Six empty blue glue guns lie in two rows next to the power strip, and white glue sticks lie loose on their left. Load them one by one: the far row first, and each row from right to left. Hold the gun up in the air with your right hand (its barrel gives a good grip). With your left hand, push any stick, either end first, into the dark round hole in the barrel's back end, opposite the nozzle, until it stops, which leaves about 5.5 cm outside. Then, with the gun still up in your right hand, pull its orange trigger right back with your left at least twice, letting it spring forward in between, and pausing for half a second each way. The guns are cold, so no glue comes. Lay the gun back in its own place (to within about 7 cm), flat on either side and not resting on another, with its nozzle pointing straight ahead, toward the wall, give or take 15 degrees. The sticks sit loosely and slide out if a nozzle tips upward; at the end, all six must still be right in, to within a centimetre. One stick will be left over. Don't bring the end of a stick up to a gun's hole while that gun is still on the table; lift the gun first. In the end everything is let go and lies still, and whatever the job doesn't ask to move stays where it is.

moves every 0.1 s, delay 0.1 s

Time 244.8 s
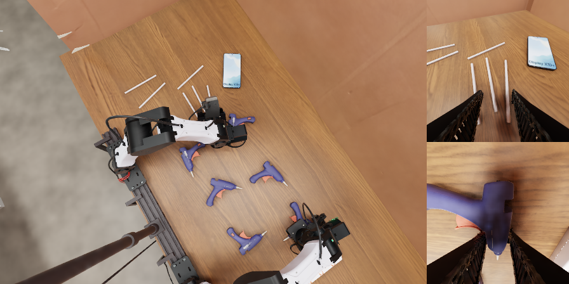C578 R578746219497600499562501421031 L498735338482555581598501521044

R514489500501472497490
R516492502501472498490
R514494501501472499490
R514496501501471499490
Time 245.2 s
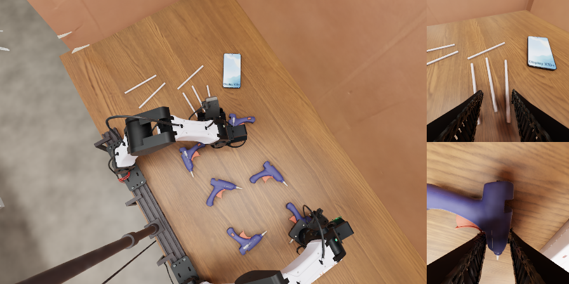C578 R582745220498600498580500440031 L498735338482555581598501521044

R514495501501471499490
R514494501501471499490
R514494501502471499490
R514495501502472499490
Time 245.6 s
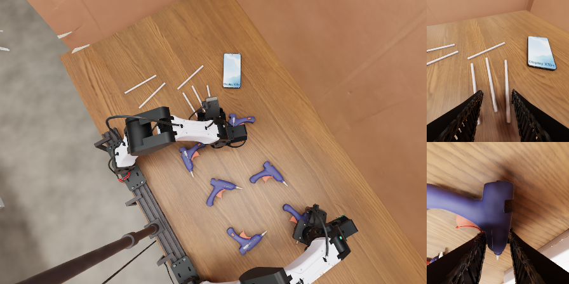C578 R585745221498600498594501465031 L498735338482555581598501521044

R514495501502472499490
R513496501502472499490
R513495502502471499490
R512497502501471499490
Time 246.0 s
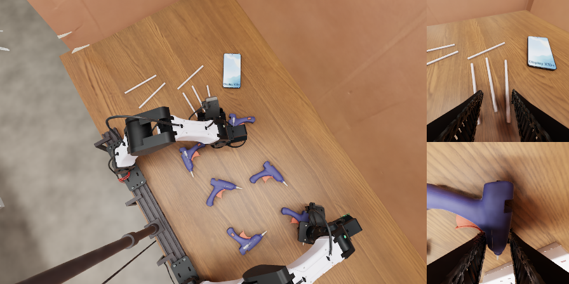C578 R589745221499600498600501495031 L498735338482555581598501521044

R512499501501471499490
R509501500501474500490
R507503499501476500490
R505503499502480500490
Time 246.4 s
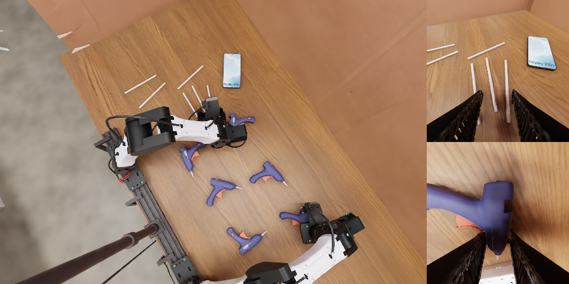C578 R590746222499600498599501517031 L498735338482555581598501521044

R504505498501486500490
R503507498501491500490
R503507497501495500490
R502507497501497501490
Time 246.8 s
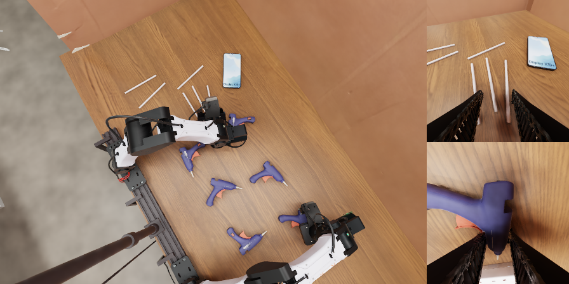C578 R591746223500600499596501527031 L498735338482555581598501521044

R501507496
R501507496
R501507495
R501506496
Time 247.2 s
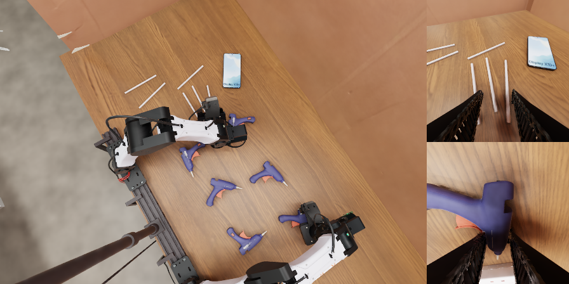C578 R591747223500600500596501528031 L498735338482555581598501521044

R501506495
R501506496
R500506496
R501506496
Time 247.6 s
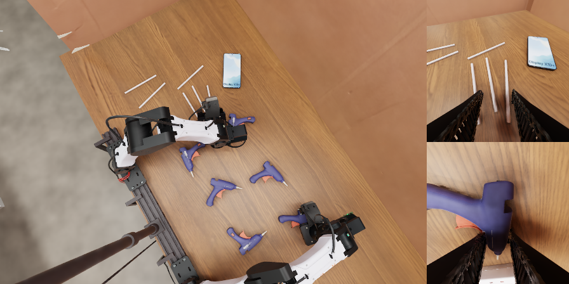C578 R591747223499600500596501529031 L498735338482555581598501521044

R501506496
R501506496
R501506496
R500506496
R501506496499500501532
R500506495499500501532
R499506495499501501525
R494507496498500503500
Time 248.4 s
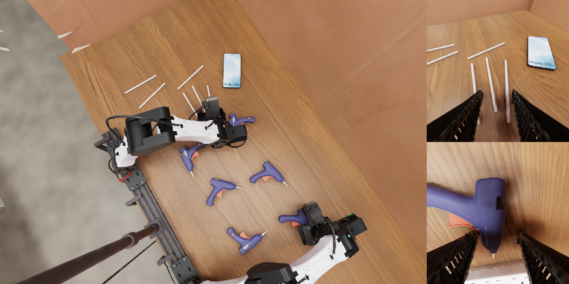C578 R593746223502600501596498529061 L498735338482555581598501521044

R493507496498500503500
R494507496498500503500
R495502492498500503500
R497496487498500503500
R498474485498500502500
R502451488
R509452498502500496500
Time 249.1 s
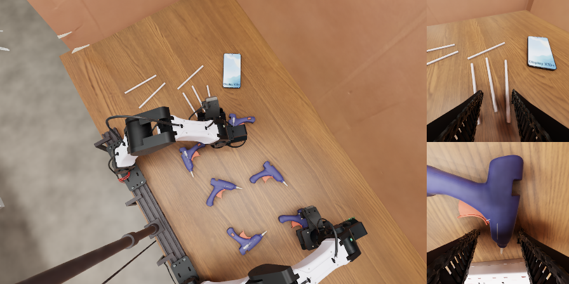C578 R589744216492600495595509528061 L498735338482555581598501521044

R516461508505499491500
R511472509504499493500
R508475509504499494500
R508475509504500493500
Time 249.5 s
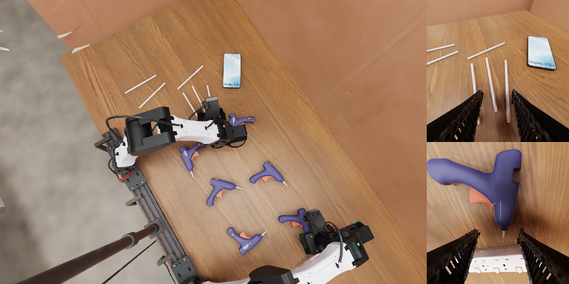C578 R591740216494600496596507529061 L498735338482555581598501521044

R508477509504500494500
R507478509504500494500
R506479508503500494500
R503483505503500496500
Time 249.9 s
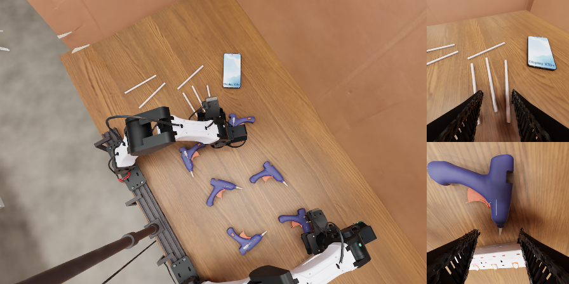C578 R592738217497600497596504529061 L498735338482555581598501521044

R503486504503500497500
R501490503
R500496502
hold
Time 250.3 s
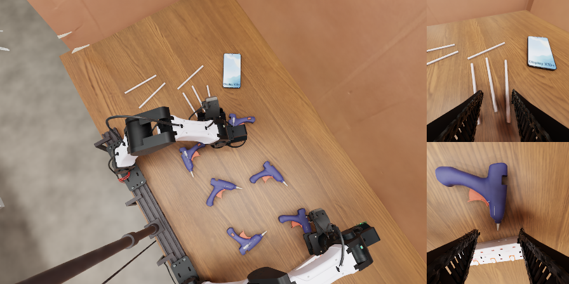C578 R593734217500600499596501529061 L498735338482555581598501521044

hold
hold
hold
R499501500499520500500 L506499492
R499501500499541500500 L511499484
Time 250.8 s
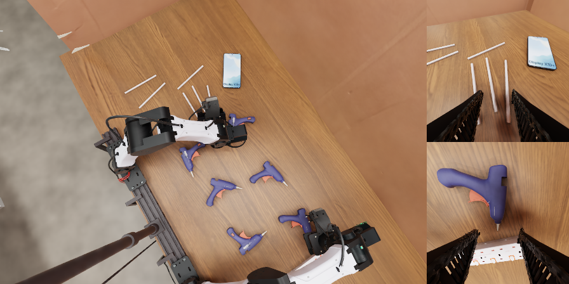C578 R593734218500600499598501521061 L498734338480555581598504522044

R499501499499559501500 L518498478
R499501499499567501500 L523498474502501496500
R500501499499572500500 L518498482502500494500
R500501499499574500500 L510499490501499494500
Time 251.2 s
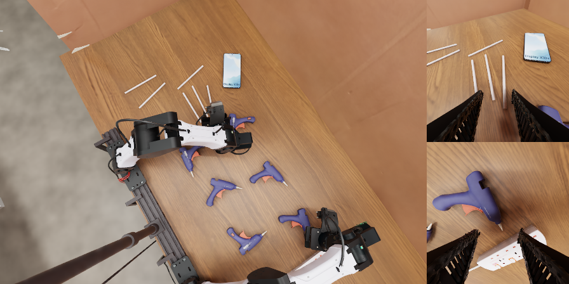C578 R593734218499600499592500461061 L503734332481555582598504520044

R499501498499575501500 L504498496501499496500
R499501498499575501500 L503498497
R499501498499575501500 L503498498
R499501498499576500500 L503498498
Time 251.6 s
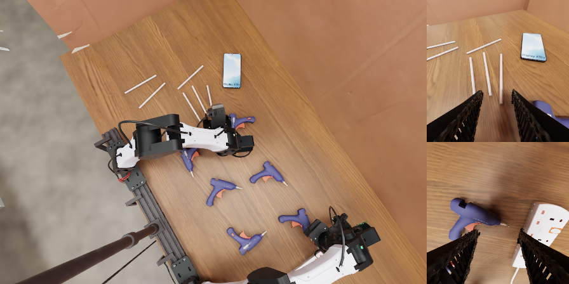C578 R593734218499600499552500415061 L503734332481555582598502521044

R498501498499576500500 L502499498
R497501497499576501500 L502499498
R497503497499576501500 L501499498
R497504497499576502500
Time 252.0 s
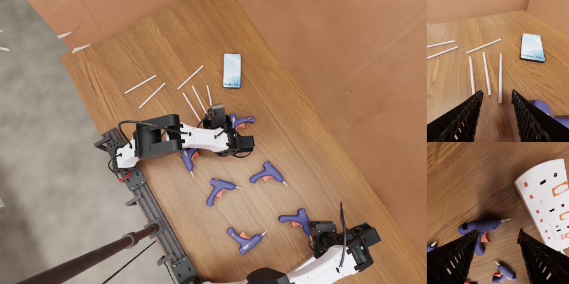C578 R593734218499600500474500403061 L503734331482555582598501521044

R496505497499576502500
R496504497499575502500
R495504500497558500500
R494503505494540499500
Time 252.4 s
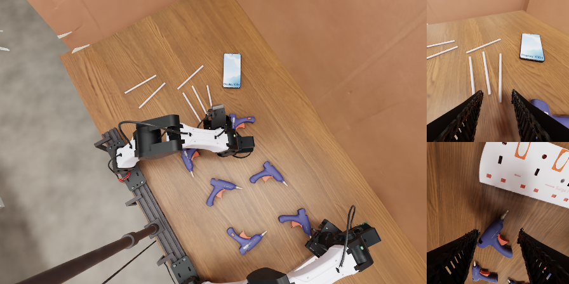C578 R593734218499600501424500435061 L503734331482555582598501521044

R491502511491528497500
R492501514488521496500
R495501509489516496500
R499500505489514495500
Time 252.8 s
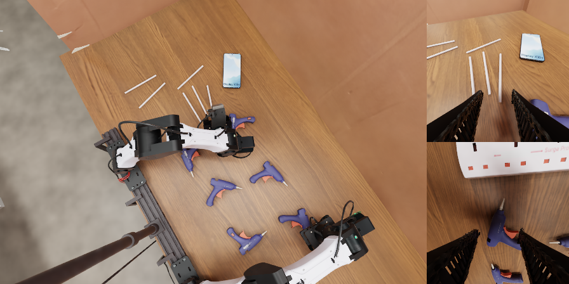C578 R590733225501600496412499453061 L503734331482555582598501521044

R501503502489513496500
R500505502489512496500
R500510503489510497500
R499516499490508499500
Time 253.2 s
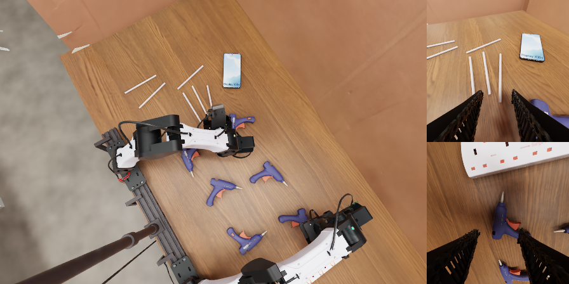C578 R590729227505600491407501462061 L503734331482555582598501521044

R500518499490507500500
R499520499489507501500
R498520502489507500500
R499520501490506500500
